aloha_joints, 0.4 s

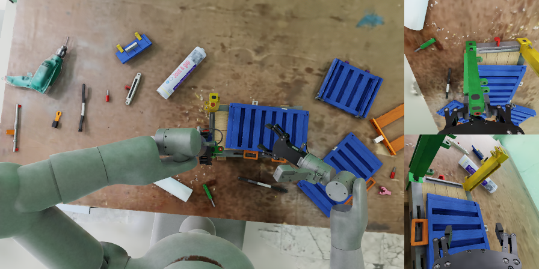R joints -6 45 3 -114 3 -8 58, 404 -147 148, 44 81 -40, 77 -10 63, 71. L joints -140 24 127 -111 78 -47 27, 334 21 227, 5 -28 -96, 99 14 1, 24. Camera 265 32 1150, 12 2 -99, 16 -99 0
[-2.447, 0.427, 2.219, -1.935, 1.363, -0.813, 0.477, 0.34, -0.100, 0.783, 0.051, -1.989, 0.058, -0.138, 1.013, 1.00]

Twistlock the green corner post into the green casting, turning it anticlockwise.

[-2.423, 0.421, 2.228, -1.944, 1.359, -0.797, 0.448, 0.00, -0.100, 0.783, 0.051, -1.989, 0.058, -0.138, 1.013, 1.00]
